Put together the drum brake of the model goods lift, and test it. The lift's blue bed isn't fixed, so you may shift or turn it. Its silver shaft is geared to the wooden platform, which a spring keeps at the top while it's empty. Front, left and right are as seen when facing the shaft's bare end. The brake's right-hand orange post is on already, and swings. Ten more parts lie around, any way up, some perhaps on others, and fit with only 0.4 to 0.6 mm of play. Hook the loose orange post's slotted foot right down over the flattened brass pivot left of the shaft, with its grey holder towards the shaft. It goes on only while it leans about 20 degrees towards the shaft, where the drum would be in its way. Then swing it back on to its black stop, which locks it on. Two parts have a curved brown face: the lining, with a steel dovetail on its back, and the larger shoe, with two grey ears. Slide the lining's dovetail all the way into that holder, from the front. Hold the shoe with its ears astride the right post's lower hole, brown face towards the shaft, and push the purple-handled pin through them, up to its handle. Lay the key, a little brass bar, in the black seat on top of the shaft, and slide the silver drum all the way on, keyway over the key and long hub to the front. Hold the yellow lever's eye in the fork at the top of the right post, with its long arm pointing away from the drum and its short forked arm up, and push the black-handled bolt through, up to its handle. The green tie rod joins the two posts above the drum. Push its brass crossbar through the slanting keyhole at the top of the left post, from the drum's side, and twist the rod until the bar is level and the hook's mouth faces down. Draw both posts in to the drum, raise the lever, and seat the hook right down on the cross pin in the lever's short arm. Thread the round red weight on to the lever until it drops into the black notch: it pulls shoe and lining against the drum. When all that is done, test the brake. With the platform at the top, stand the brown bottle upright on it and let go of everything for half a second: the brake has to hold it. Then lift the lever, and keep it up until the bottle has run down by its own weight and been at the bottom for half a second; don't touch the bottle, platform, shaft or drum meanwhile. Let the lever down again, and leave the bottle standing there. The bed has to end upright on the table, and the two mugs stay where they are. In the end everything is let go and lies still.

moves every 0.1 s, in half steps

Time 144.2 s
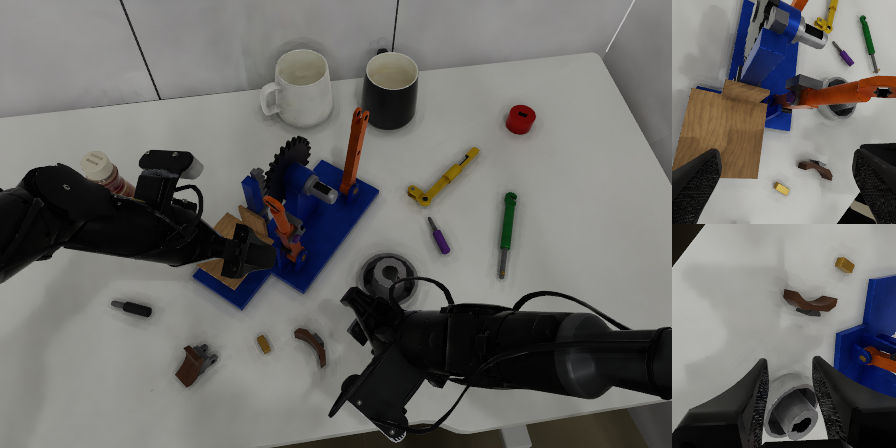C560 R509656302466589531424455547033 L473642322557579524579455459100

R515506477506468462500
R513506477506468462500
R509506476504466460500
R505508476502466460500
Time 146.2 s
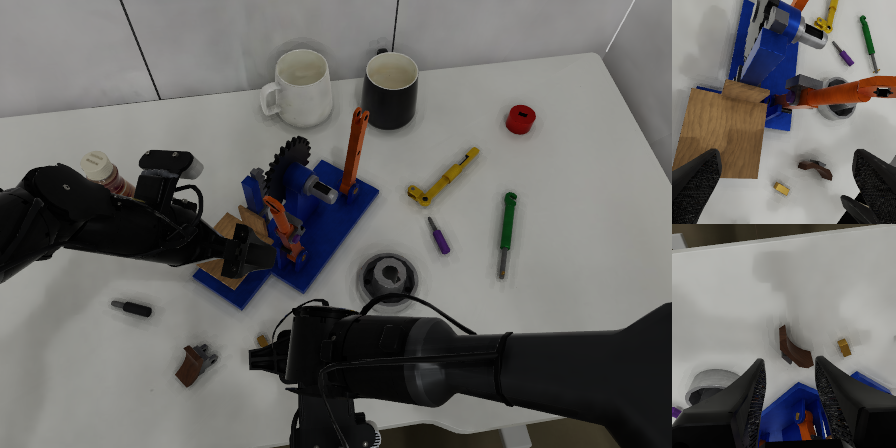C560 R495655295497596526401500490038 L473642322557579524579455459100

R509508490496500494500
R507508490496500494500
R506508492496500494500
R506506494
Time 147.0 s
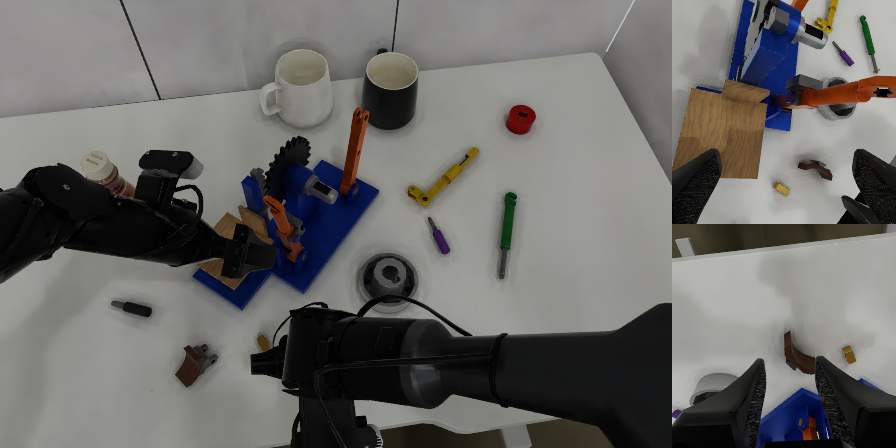C560 R496656293500597525401503490038 L473642322557579524579455459100

hold
R500522506
R499538512
R499542514
R499542514502498504500
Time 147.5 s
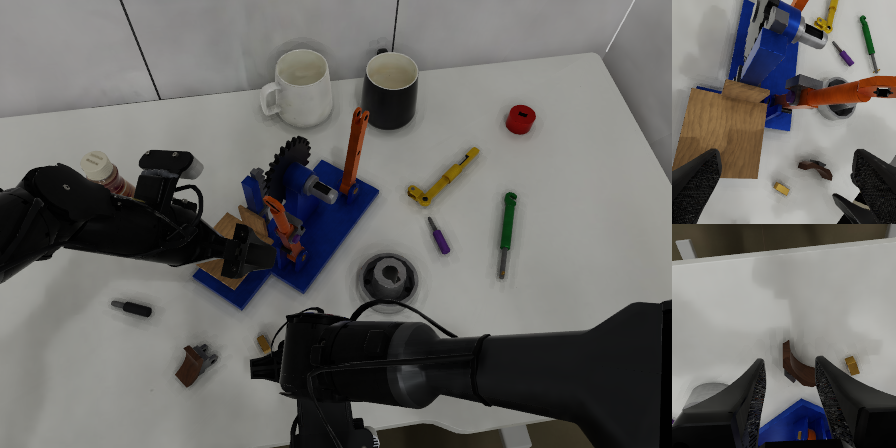C560 R495660293500597524401503488038 L473642322557579524579455459100

R503538518
R503532518
R503528516
R505524514
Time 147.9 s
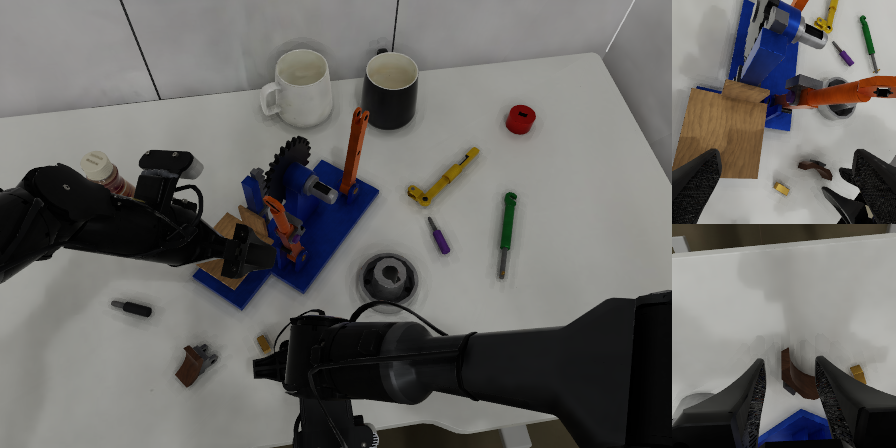C560 R495665295499597524401502487038 L473642322557579524579455459100

R505520510
R505518510
R505520510
R505520512
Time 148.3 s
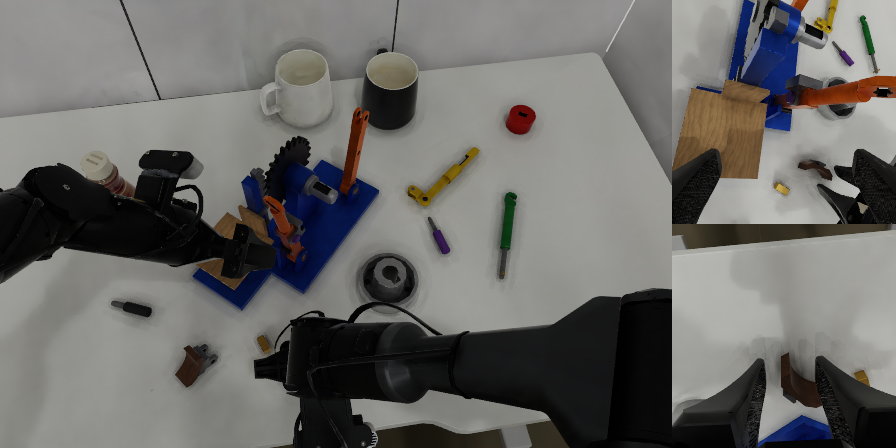C560 R495667295499597524401502487038 L473642322557579524579455459100

R505516510
R506512508
R506508508
R506506506
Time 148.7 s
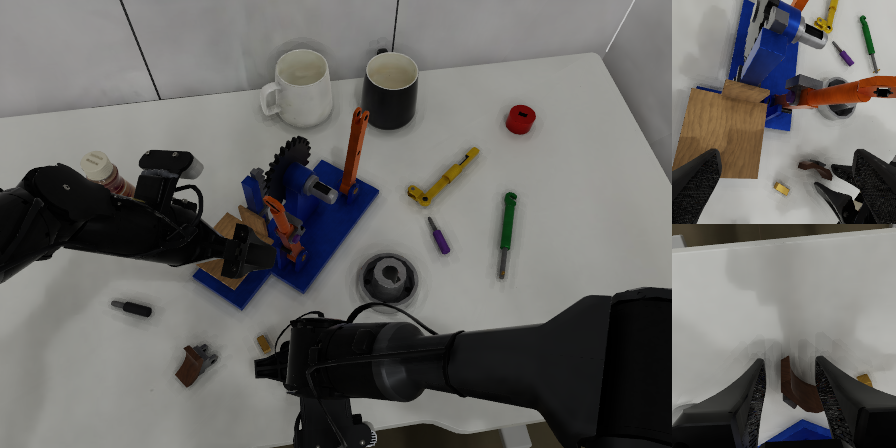C560 R495668296499597524401502487038 L473642322557579524579455459100

R508504506
R508504506
R506504506
R502502504
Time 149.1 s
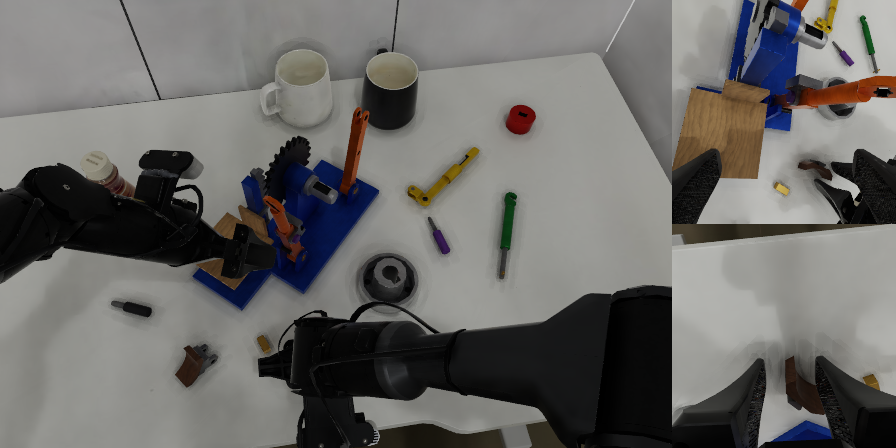C560 R496669296499597525401502488038 L473642322557579524579455459100

hold
hold
hold
R500500500500500500463
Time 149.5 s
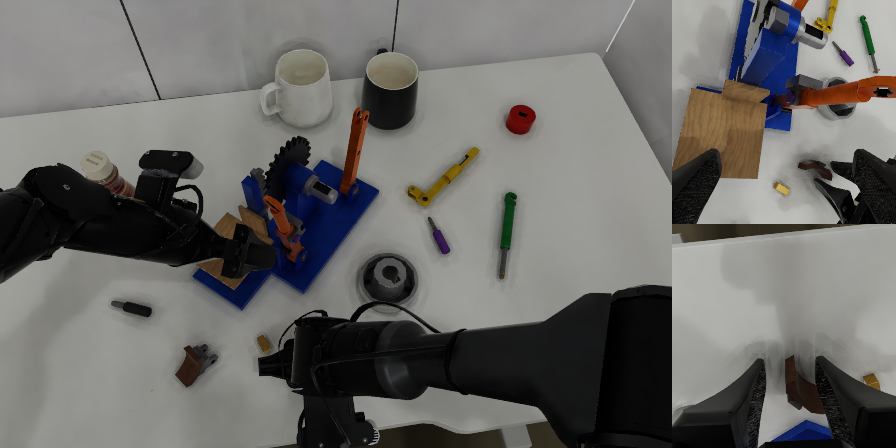C560 R496669297499597525401502488030 L473642322557579524579455459100

R500498500500500500463
R500498500500500500478
R500500500500500500494
R500500500500500500494
R500498500500500500494
R500482500
R500464500
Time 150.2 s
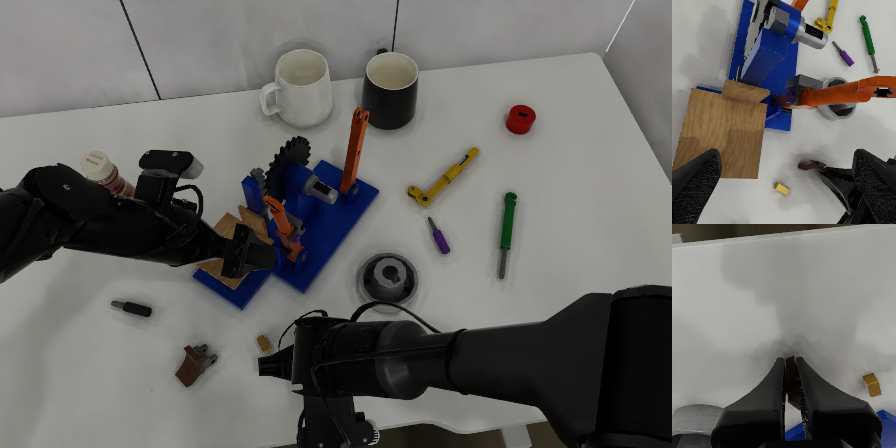C560 R496669297499597525401502488007 L473642322557579524579455459100

R498448498
R498438498
R494452498
R494470498
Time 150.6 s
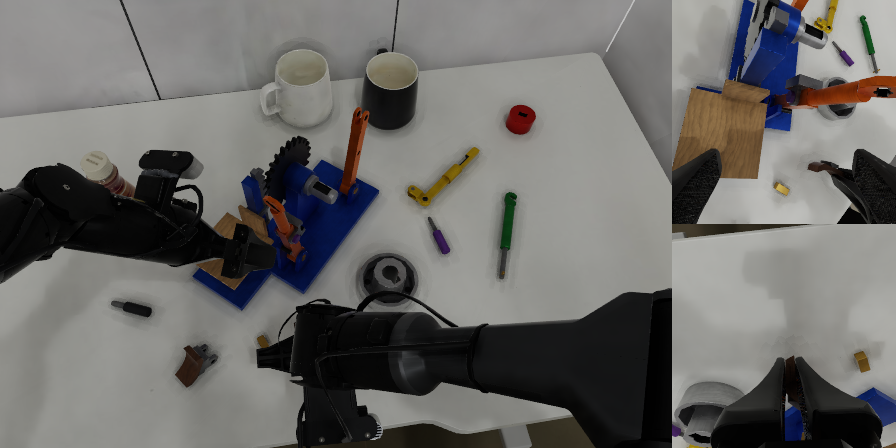C560 R496662297499597525401502488007 L473642322557579524579455459100

R494484496
R494488496
R494488496
R494488498
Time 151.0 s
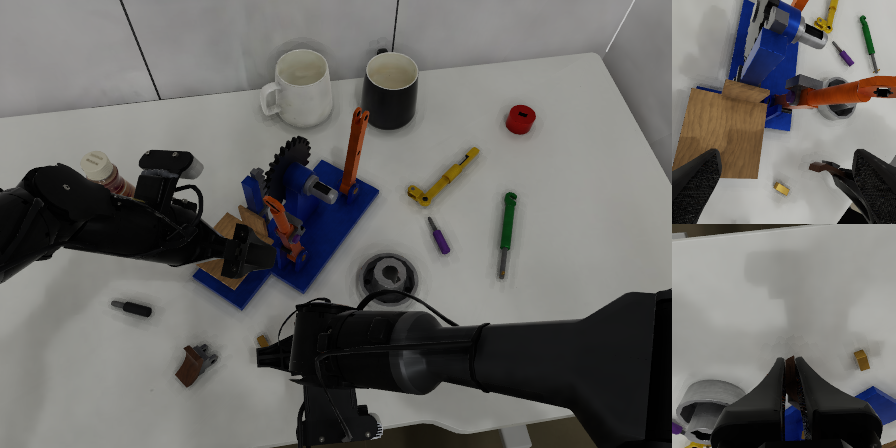C560 R496661297499597525401502488007 L473642322557579524579455459100

R494490498
R496492500
R498496500
hold
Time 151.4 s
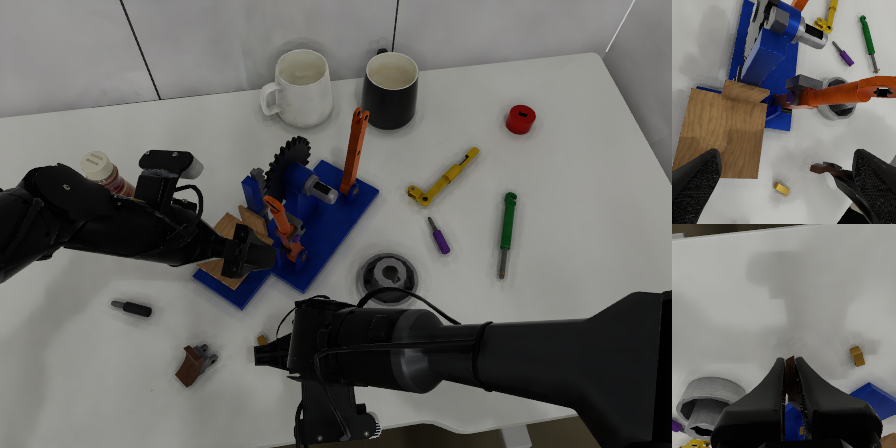C560 R496660297499597525401502489007 L473642322557579524579455459100

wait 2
R508488500502504506494
R516476501501510514494
R524470499501516518494
R526472499501518520494
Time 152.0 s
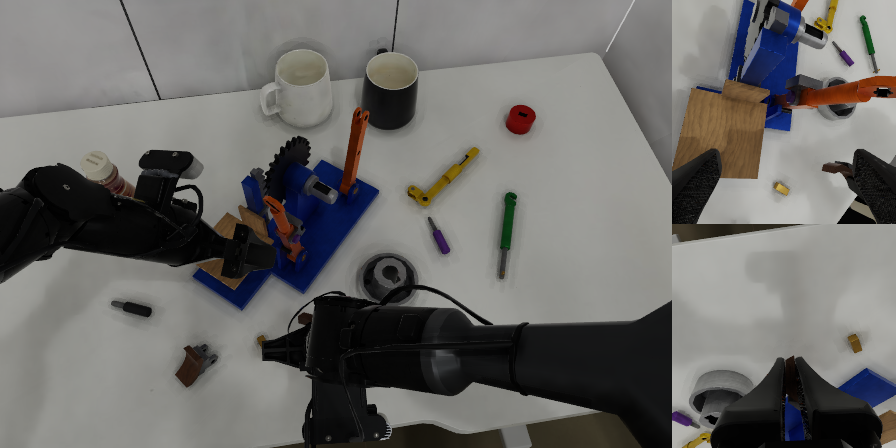C560 R498655297494596526400496492007 L473642322557579524579455459100

R526476499501520520494
R526478499501518520494
R526480501501518520494
R524482503503518522494
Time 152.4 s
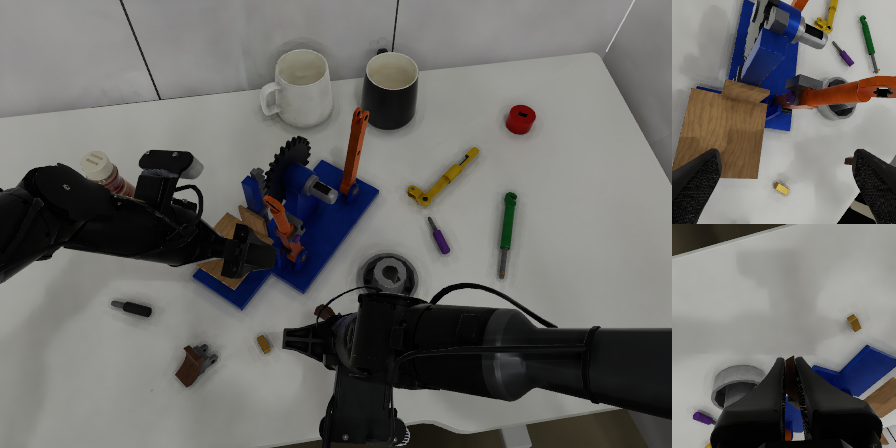C560 R502650297486595528401485502007 L473642322557579524579455459100

R524484503501520522494
R522486503501520522494
R524486503501520522494
R524486503501522524494
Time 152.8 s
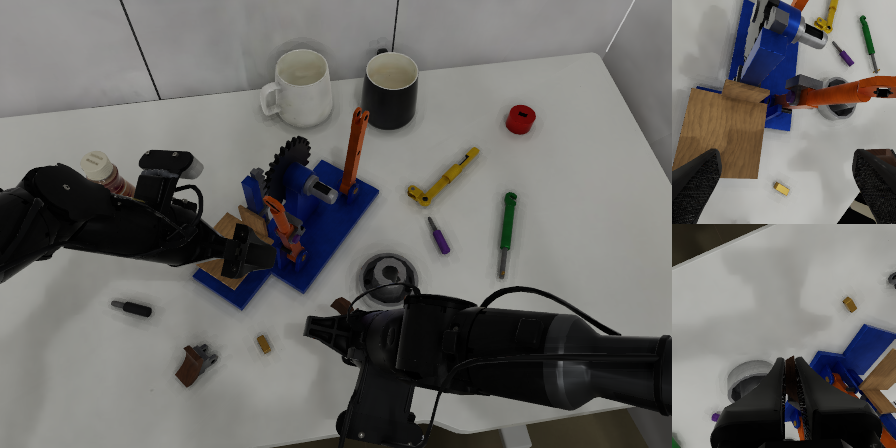C560 R506646297478593530404474513007 L473642322557579524579455459100

R526486503498526528494
R526486505498530532494
R526486505496532536494
R524488505496532538494
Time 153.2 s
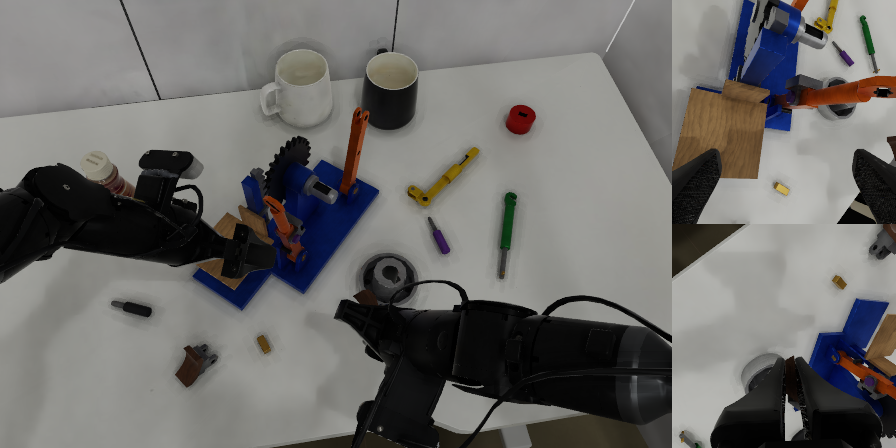C560 R511643297468589533414459529007 L473642322557579524579455459100

R518490505494532538494
R514492505492534538494
R510494507490534538494
R508496508488532539494
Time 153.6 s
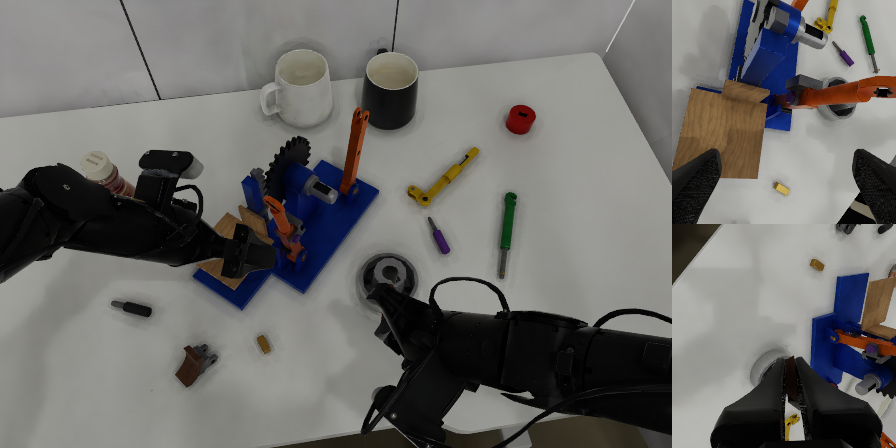C560 R514641299458583536431445546007 L473642322557579524579455459100

R504498508486532539494
R502498508486530539494
R497498510482532539494
R495498510482530537494
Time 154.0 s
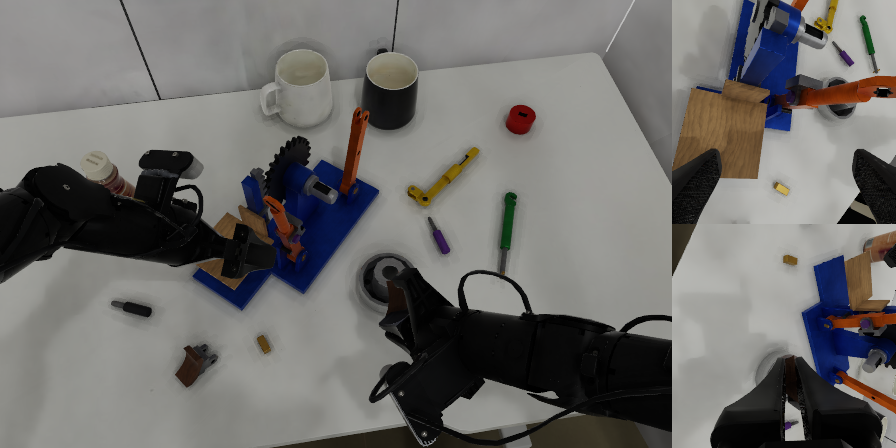C560 R516640301449577538452438562007 L473642322557579524579455459100

R493500512480530537494
R491500512478530539494
R489502513476530539494
R487504515476530539494
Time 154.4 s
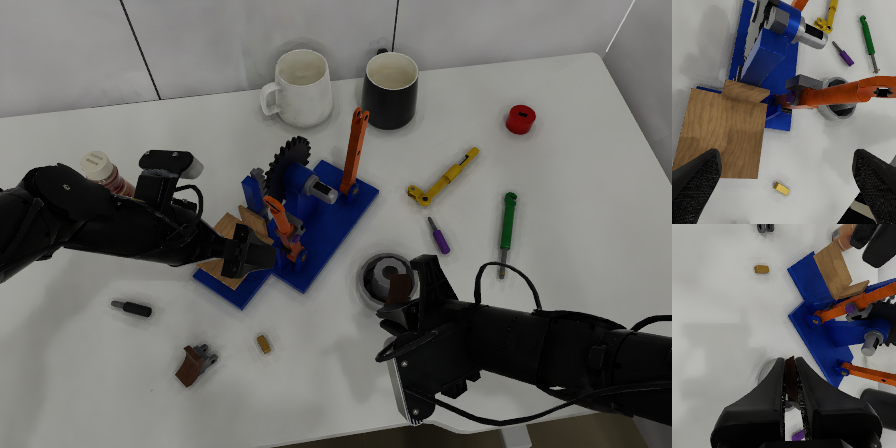C560 R515639303442571540473437573007 L473642322557579524579455459100

R487508517474528537494
R487508517474526537494
R485508515472526537494
R485508515472524537494
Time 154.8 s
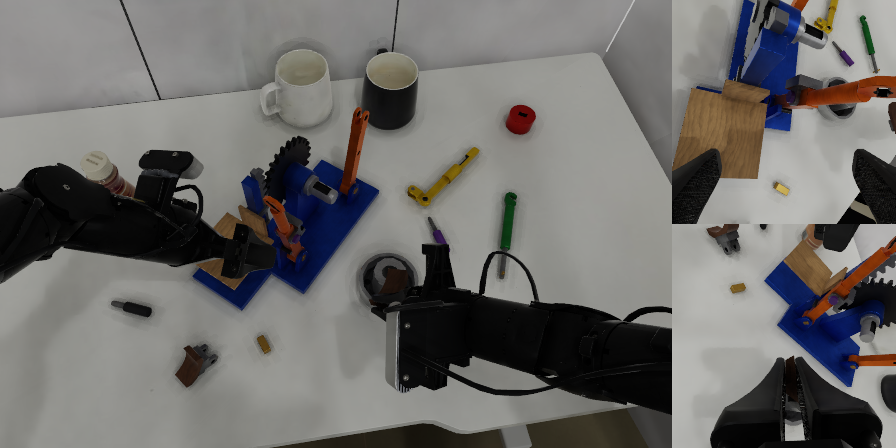C560 R514640307435564542501446584007 L473642322557579524579455459100

R485506515470522536494
R485504517470522536494
R483504515472518535494 L511512477510498507500
R483502515474518535494 L525524453521498513500
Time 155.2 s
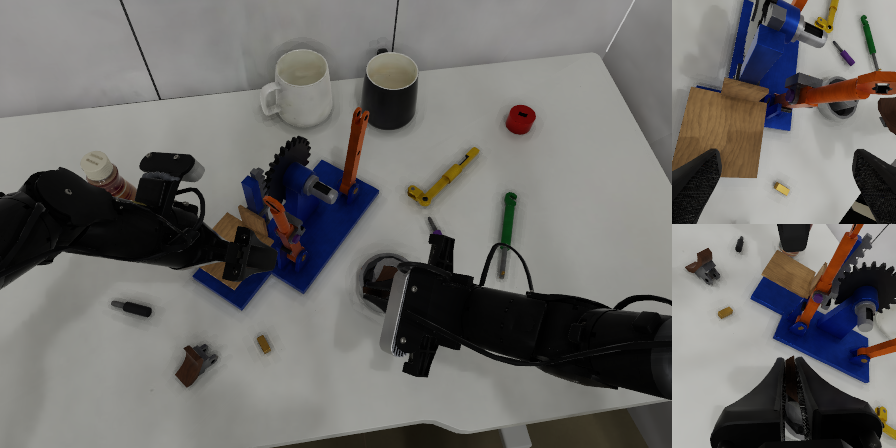C560 R512640311430557542521461590007 L474643320555579526580458458100

R483500511478514529494 L527528445523498515500
R483498515478514531494 L517532443531498520500
R481496521474514535494 L505534442535496524500
R478492527472516539494 L493534446541496526500
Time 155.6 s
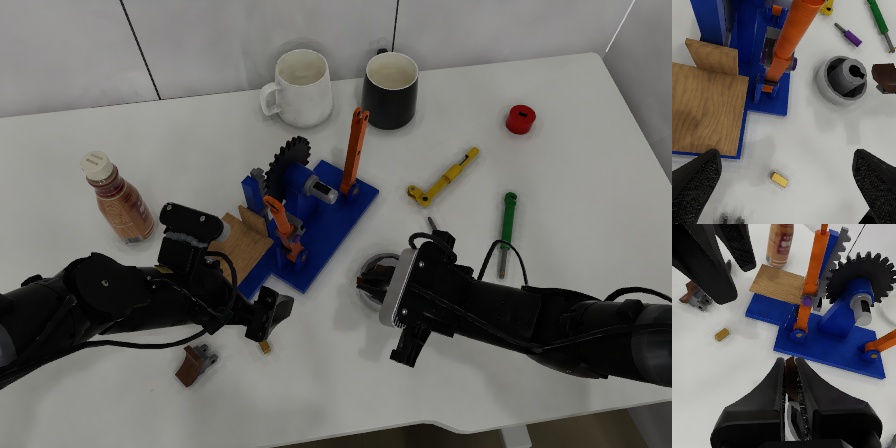C560 R511641313426553542533474591007 L477647312547580537584472453100

R474490529472516541494 L484532455543496528500
R472488531472514543494 L475524473543496528500
R472488533470514542494 L473516484543496528500
R474488535470512542494 L478508501543496528500
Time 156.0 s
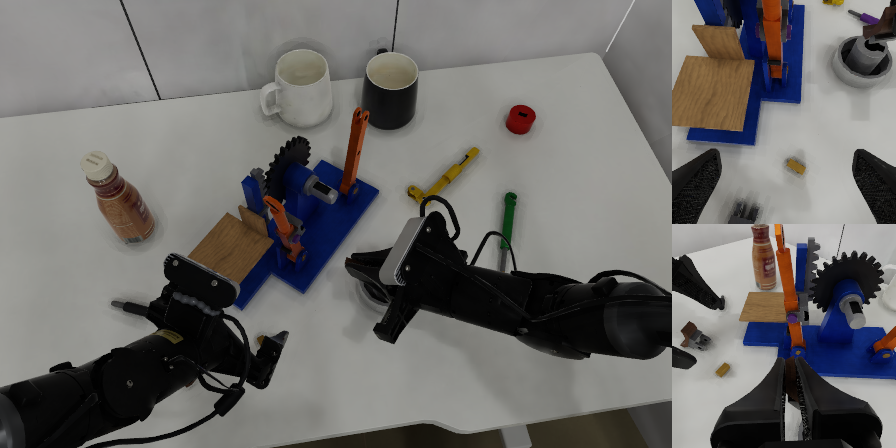C560 R507640319420542543547500588007 L474652305533575558587500450100

R472488537470510542494 L481502511543496528500
R472490539470510544494 L496502528542496530500
R472490539470508544494 L508506536542496532500
R476492535474506539494 L522512543535496528500
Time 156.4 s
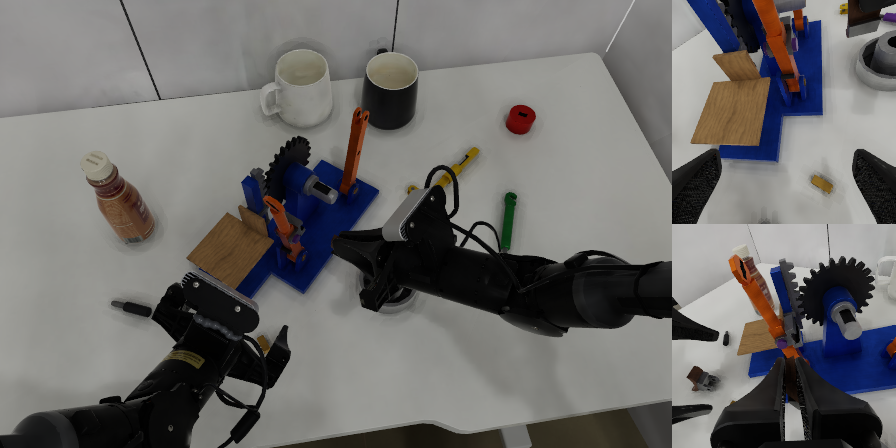C560 R503640326416532543551525582007 L474653310521564574585525454100

R480494529480504531494 L530510546529496522500
R483494521485500525494 L532510540521498515500
R487496515489500521494 L528510532517498511500
R489496511491500518494 L523508525514500509500
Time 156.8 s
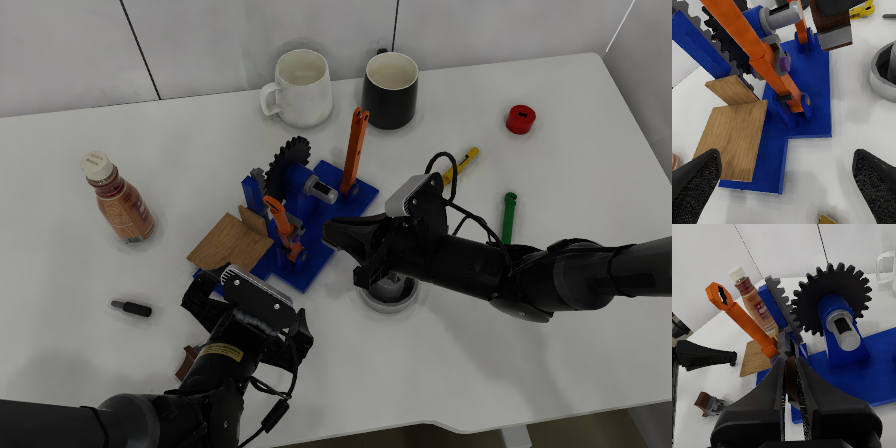C560 R501640330413526543550537578007 L478655316515558580583538458100

R492496508493498514494 L517504519512500507500
R488496507495498510494 L511500511508500504500
R486496507497498510494 L508498504
R482498507498498508494 L504498502
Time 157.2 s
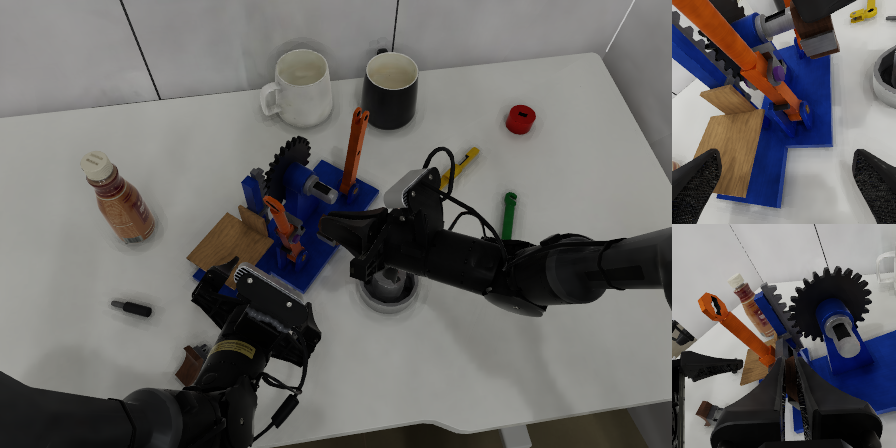C560 R500640332413524543549541577007 L480655318513555582582541459100

R480498505498498508494
R480496505498498506494
R484498501498498506494
R488500499498498504494
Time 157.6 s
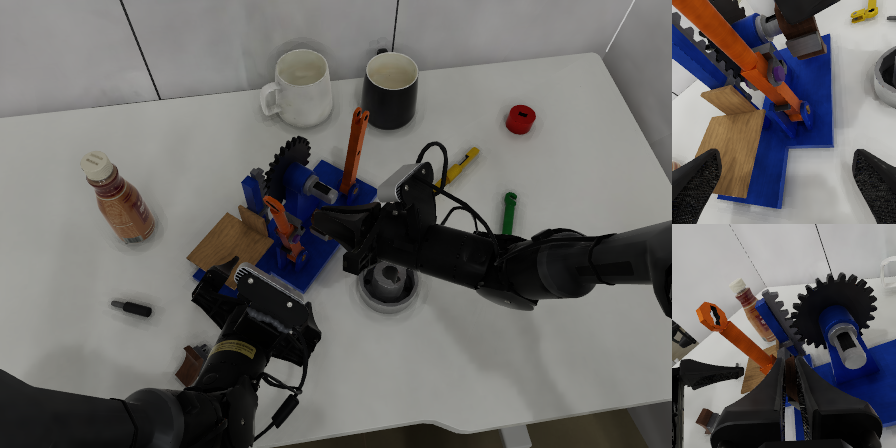C560 R498639334412522543548541577007 L480655318513555582582541460100

R494504498
R494504498
R496504498
R496504498
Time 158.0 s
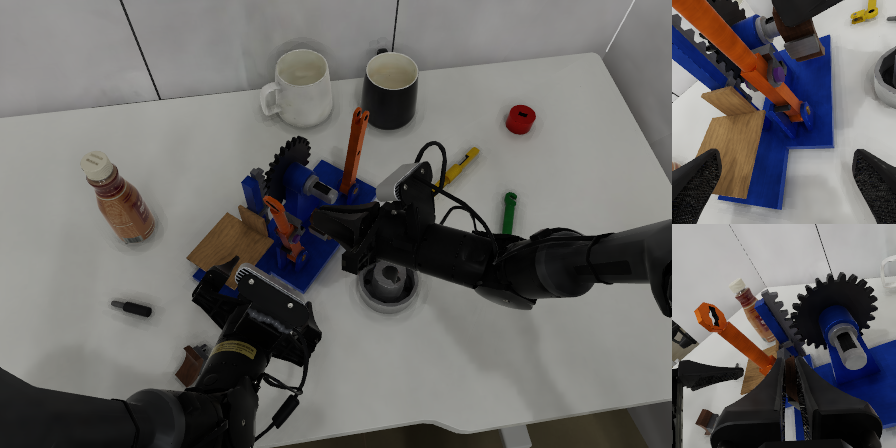C560 R498639334412522543548542577007 L480655318513555583582542460100

R496504496
R496500498
R496498498
R498496498
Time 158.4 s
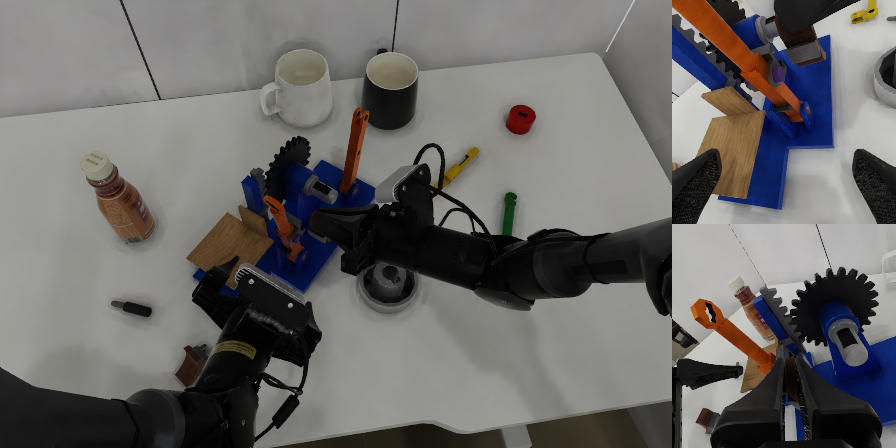C560 R498640334412523543548543577007 L480655318513555583581542460100

R498496498
hold
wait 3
R496500502
R492500506498502502494
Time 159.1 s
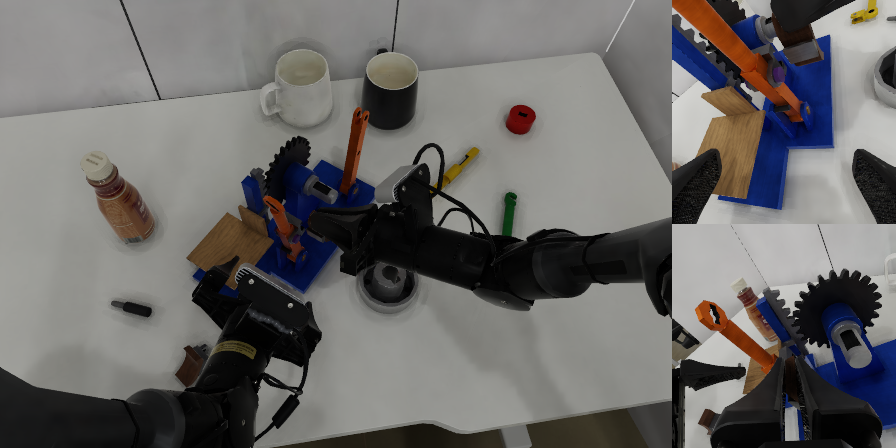C560 R497640333412521542547543577007 L480655318513555583581542460100

R494500506
R498500506
R500500504
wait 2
R502500504
R502502504
hold
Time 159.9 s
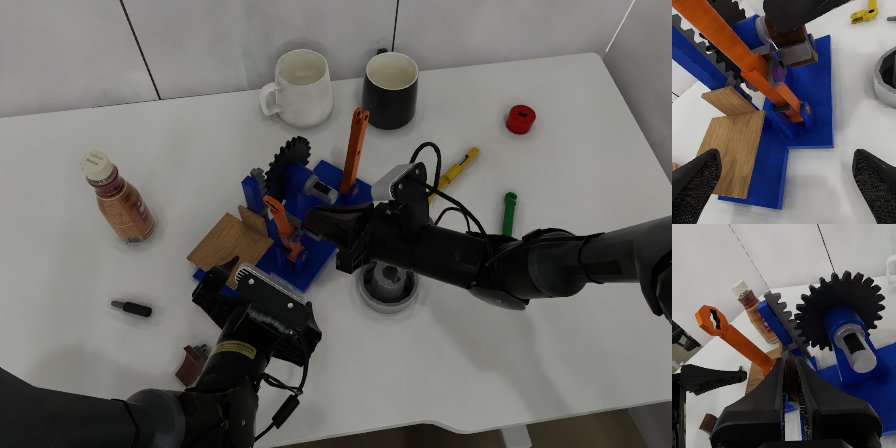C560 R496639334412521543547544576007 L480655318513555583582542460100

hold
hold
hold
R506502498
R512502497502500498494
R506502498
R498502498
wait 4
R500502500
R498502502
R498502502
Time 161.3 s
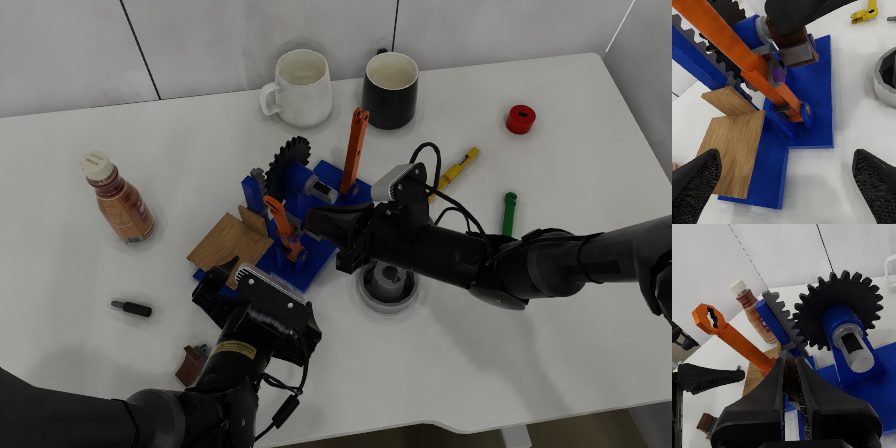C560 R496640334412521543548543577007 L480655318513555583582542460100

R496500504
R496498504
R494498504
R494498504
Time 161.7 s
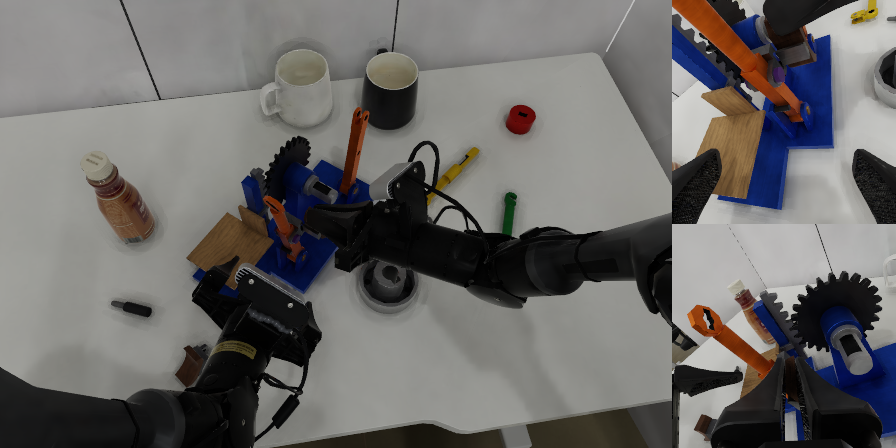C560 R496640335412521543548543577007 L480655318513555583582542460100

R494498504
R494498502
R492498502
R494498502
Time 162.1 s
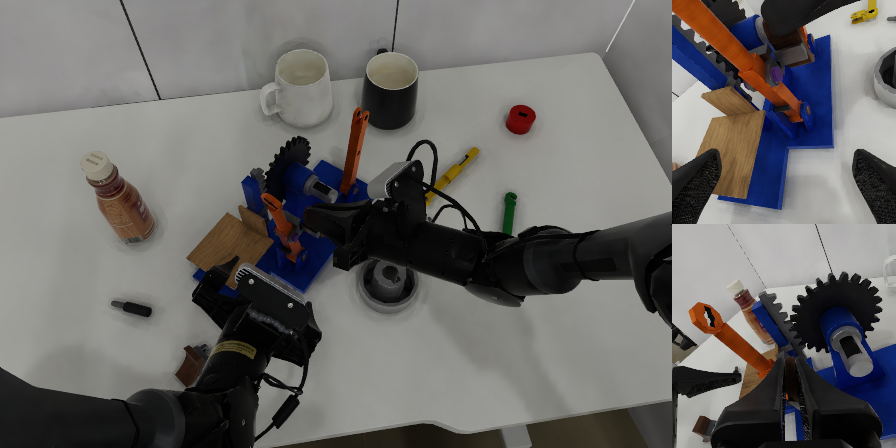C560 R495640335412522543548542577007 L480655318513555583582542460100

R494498502
R494496502
R494494502
R496494502
R496494502
R496494502
R496494502
R496494502
R496494502
R496494502
R496494502
R496494502
R500494500496500504494
R504496498492500506494
R508496498490498505494
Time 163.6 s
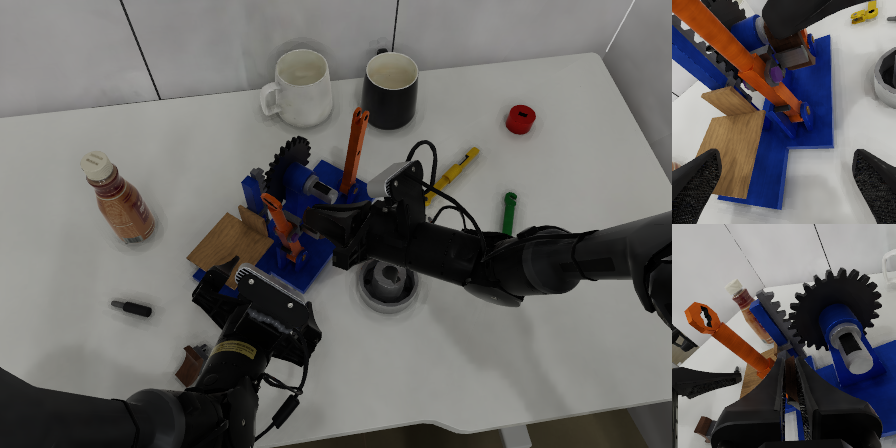C560 R495641335412522543548545575007 L480655318513555583582542460100

R510496497490498505494
R512498495488496505494
R516498493488498505494
R510498495490498505494
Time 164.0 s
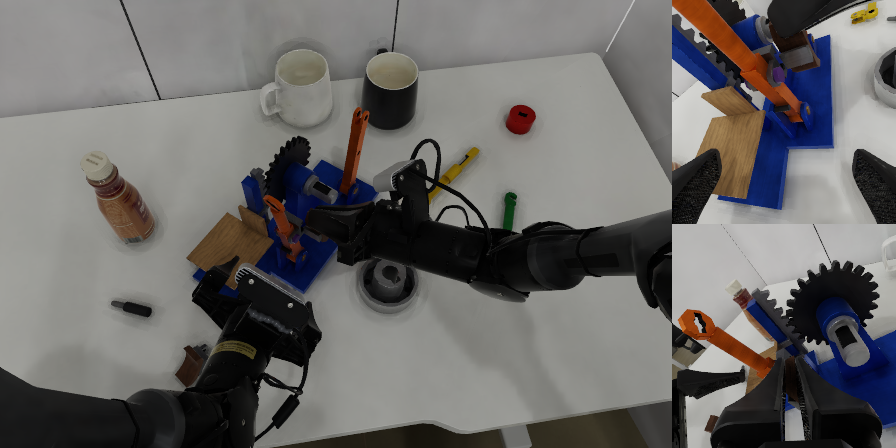C560 R496641335412523541547552572007 L480655318513555583582542460100

R502496496494498506494
R500494496
R500494496
R502496496
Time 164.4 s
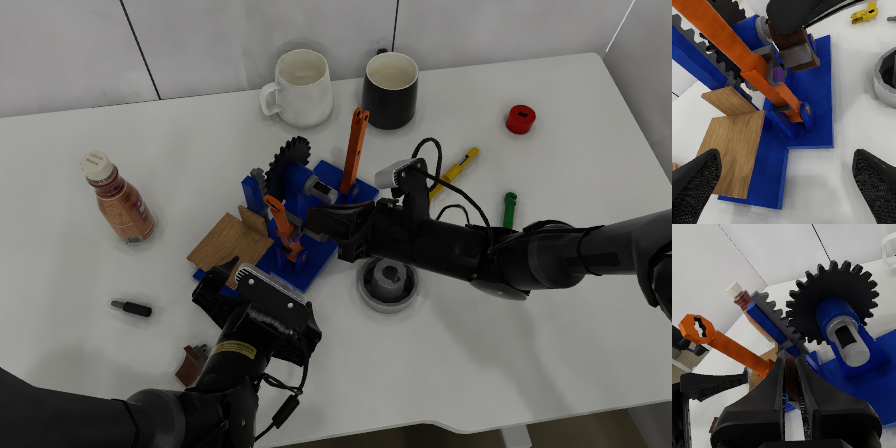C560 R496641335412523541546554570007 L480655318513555583582542460100

R502498496
R502498496
R502498494
R504498496
R504500498
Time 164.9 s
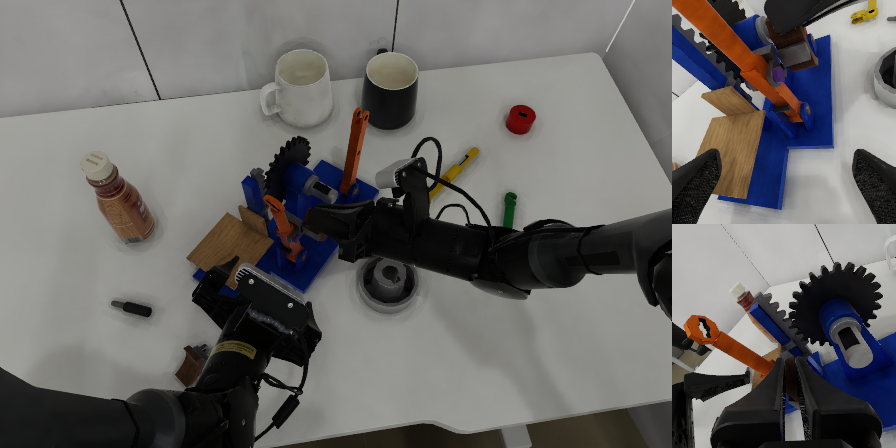C560 R496640335411522540545554571007 L480655318513555583582542460100

R504502498
R502502496
hold
hold
hold
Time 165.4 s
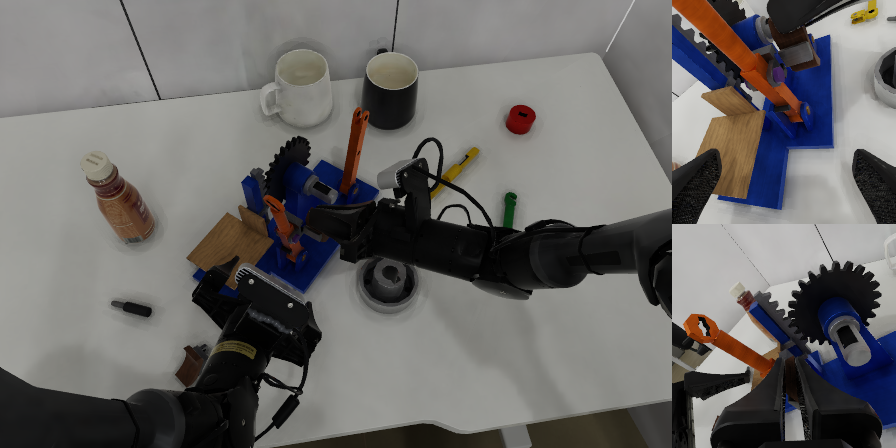C560 R496641335411522540545554571007 L480655318513555583582542460100

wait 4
R498498502
R496498504
R496498504502500500494
R494498506
R494498506504500502494
R492498508
R492498508
R491496510504502502494
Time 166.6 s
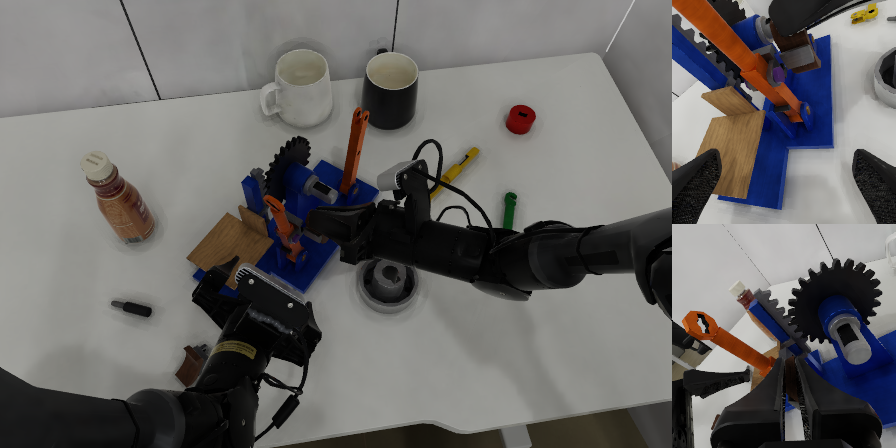C560 R496641334411522539545554571007 L480655318513555583582542460100

R491496512
R489496511504502504494
R489496509
R492496508
